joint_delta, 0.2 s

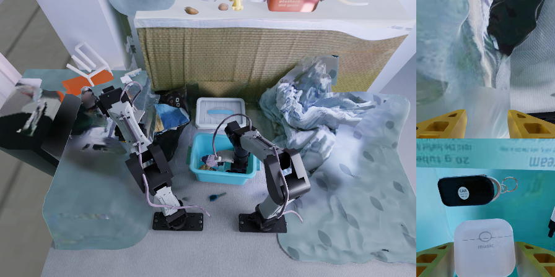R joints 23 91 55 -59 -1 -62, 219 -72 60, -8 -1 -100, 99 -9 -8, 45. L joints 33 98 100 -92 1 39, 254 332 219, 1 0 -100, -10 -100 0, 33. Camera -188 47 994, 51 1 -86, 2 -100 0

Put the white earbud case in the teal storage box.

R500511480535510501495 L500500500500500500501
